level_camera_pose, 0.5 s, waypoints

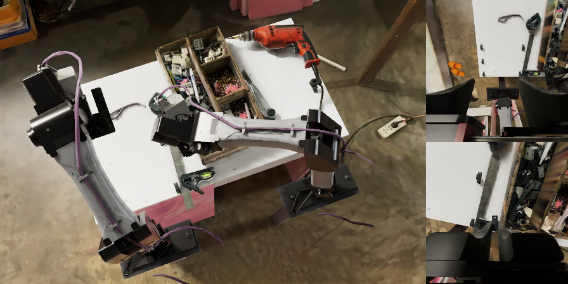R -69 1016 320, -26 87 41, 84 -1 55, 10. L -289 838 290, -15 90 42, 94 0 34, 87. Camera 1151, 0 95 30, 100 0 0
R483754330474587541584499555010 L428709323485590542594500534087

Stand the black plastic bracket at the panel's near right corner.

R536752346478587544589500545004
